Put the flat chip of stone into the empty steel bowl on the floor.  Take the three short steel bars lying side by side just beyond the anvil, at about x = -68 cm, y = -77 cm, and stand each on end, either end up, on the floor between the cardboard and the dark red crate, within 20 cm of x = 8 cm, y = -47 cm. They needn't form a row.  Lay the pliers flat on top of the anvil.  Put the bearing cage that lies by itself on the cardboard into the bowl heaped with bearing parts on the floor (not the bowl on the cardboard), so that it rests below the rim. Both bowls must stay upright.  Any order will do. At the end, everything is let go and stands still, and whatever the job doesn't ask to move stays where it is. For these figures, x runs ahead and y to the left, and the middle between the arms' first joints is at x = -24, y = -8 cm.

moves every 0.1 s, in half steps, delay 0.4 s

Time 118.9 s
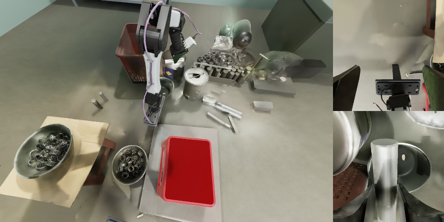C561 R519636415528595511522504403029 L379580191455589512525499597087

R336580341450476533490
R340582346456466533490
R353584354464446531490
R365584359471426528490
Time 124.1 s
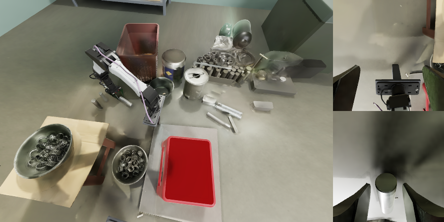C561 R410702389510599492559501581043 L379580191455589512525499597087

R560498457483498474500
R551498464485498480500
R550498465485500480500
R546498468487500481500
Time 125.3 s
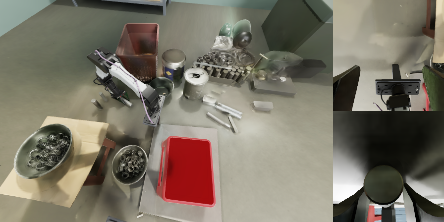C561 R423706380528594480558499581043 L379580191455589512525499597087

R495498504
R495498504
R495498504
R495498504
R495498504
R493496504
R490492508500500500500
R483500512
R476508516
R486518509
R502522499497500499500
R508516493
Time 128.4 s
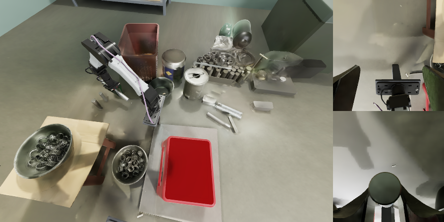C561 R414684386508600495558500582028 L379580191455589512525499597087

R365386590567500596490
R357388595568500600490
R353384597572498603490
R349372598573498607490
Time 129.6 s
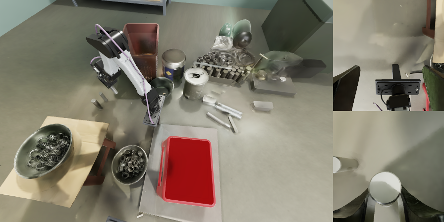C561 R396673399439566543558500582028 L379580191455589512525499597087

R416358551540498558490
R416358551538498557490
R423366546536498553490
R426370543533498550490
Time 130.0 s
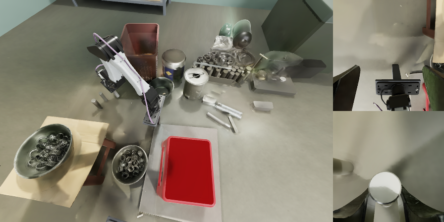C561 R396683398436562545558500582028 L379580191455589512525499597087

R428374543533498550490
R431378541532498546490
R437384538530498545490
R442392536528500541490
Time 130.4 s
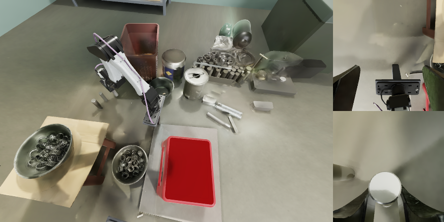C561 R394681400433558547557500582028 L379580191455589512525499597087

R450402533524500536490
R457418529521500531490
R468436523517500526490
R473452519515500520490
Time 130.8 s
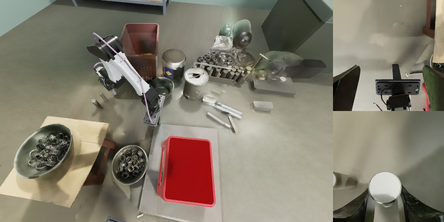C561 R391677401430552549557500582028 L379580191455589512525499597087

R478462518512500517490
R483468514509500514490
R487474511508500512490
R490482509505500509490
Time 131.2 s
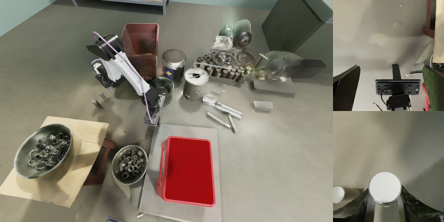C561 R387670403426544551557500582028 L379580191455589512525499597087

R494490506504500505490
R497498503
hold
R501504502
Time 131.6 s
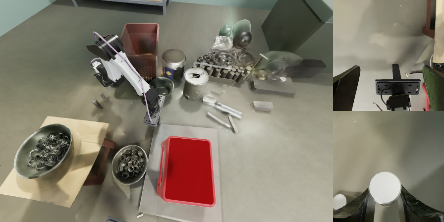C561 R386667405424538553557500582028 L379580191455589512525499597087

R503506501
R502506499
R501506497
R501508497
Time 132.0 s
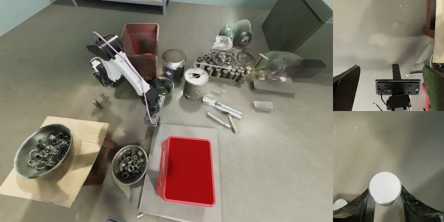C561 R384665405423535553557500582028 L379580191455589512525499597087

R502508499
R502506499
R502508499
R500508500500500500490
R498510501501500504490
R500530500
R502550499504500505490
R507572496501500502490
R510582492497500499490
R508570493
R504554494500500500490
R501538497
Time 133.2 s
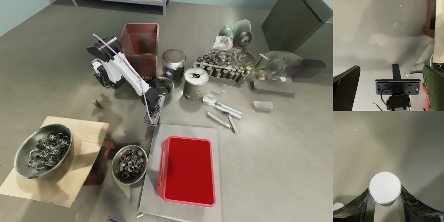C561 R384669406422533554557500582028 L379580191455589512525499597087

R502530499
R504528499
R507532496500502500490
R508530493
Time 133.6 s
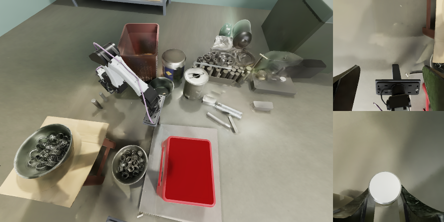C561 R385681405424537553557500582028 L379580191455589512525499597087

R511528494497502497490
R511522494
R513522494
R514522491496502495527
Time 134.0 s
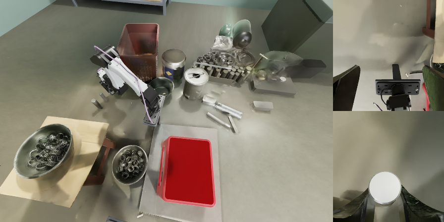C561 R385684405423535553557500582028 L379580191455589512525499597087

R514522491496502495527
R520532489493502492521
R538566475484502478500
R552580466477500470500
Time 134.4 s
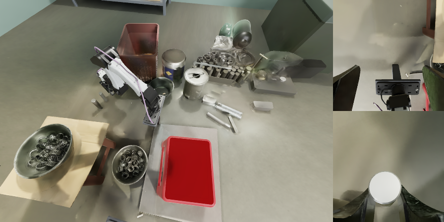C561 R384684406423534554557500582031 L379580191455589512525499597087

R560584459474500464500
R581580444468500454500
R595570435462500447500
R609536427460502444500
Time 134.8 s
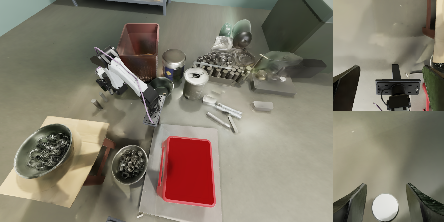C561 R381678408420524555557500582054 L379580191455589512525499597087

R617514420460502442500
R617490420464500447500
R614474423468500454500
R600472432473500463500
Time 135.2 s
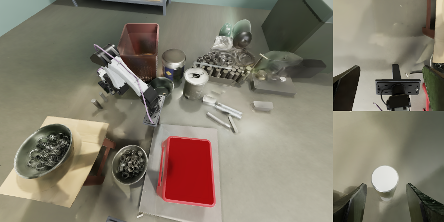C561 R387681404423534553557500582054 L379580191455589512525499597087

R588476440480500471500
R574502450481500475500
R565524455483500474500
R558554460480500471500
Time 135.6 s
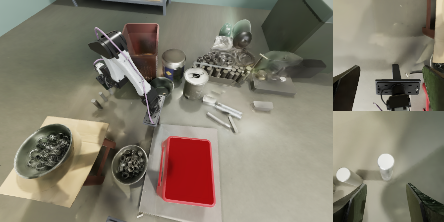C561 R396663398426544551557500582054 L379580191455589512525499597087

R555568461480500471500
R553574464479500469500
R552574466480500471500
R550572467480500471500
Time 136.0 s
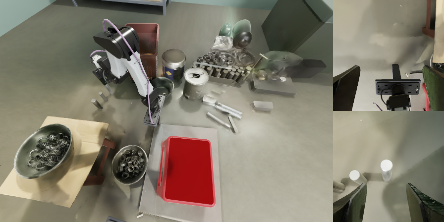C561 R399649396425540552557500582054 L379580191455589512525499597087

R548570467481500473500
R543564469481500475500
R534550476484500478500
R524538484488500483500
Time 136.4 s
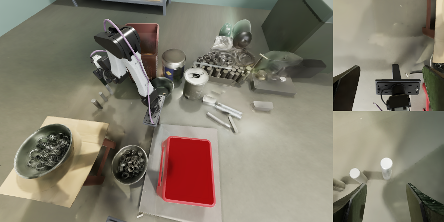C561 R399650395425541552557500582054 L379580191455589512525499597087

R519528487492500488500
R514518491495500491500
R509510495496500495500
R503504497
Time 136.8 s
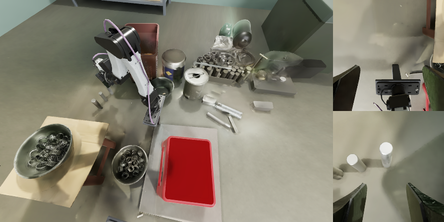C561 R403656392428549550557500582054 L379580191455589512525499597087

hold
R496496501
R497496503
R497496503
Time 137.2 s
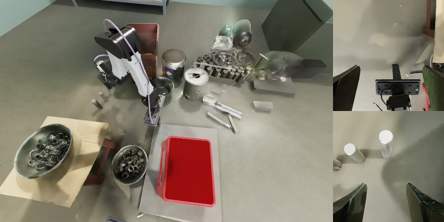C561 R406659391431554548557500582054 L379580191455589512525499597087

R496496501
R496496501
R497496503
R497496503
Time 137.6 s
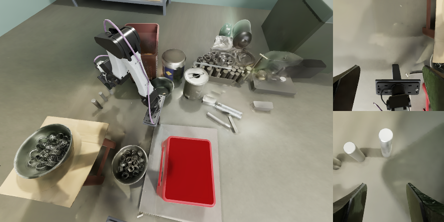C561 R406659391431555548557500582054 L379580191455589512525499597087

R497496503
R496496501
R496496501
R496496501
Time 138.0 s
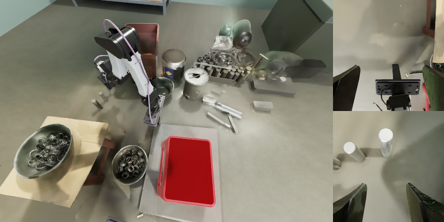C561 R406659391431555548557500582054 L379580191455589512525499597087

R497496503
R497496503
R497496503
R496496501
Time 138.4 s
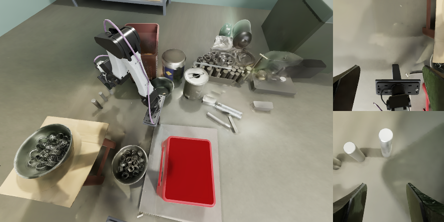C561 R406659391431555548557500582054 L379580191455589512525499597087

R496496501
R496496501
R497496503
done
